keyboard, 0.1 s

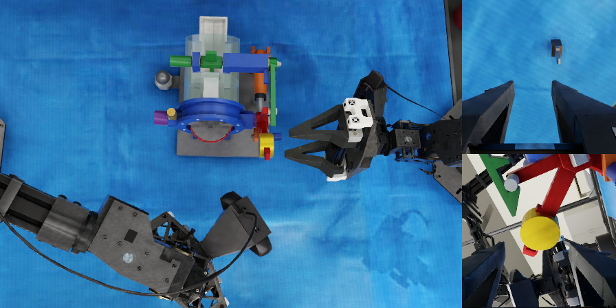R 111 653 157, -100 -2 0, -2 93 -37, 46. L -44 711 -19, 4 100 1, 56 -1 -83, 23. Camera 809, 2 98 21, 100 -2 0

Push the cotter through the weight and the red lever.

R> x1 L> d2 f2 s3 q1 x2
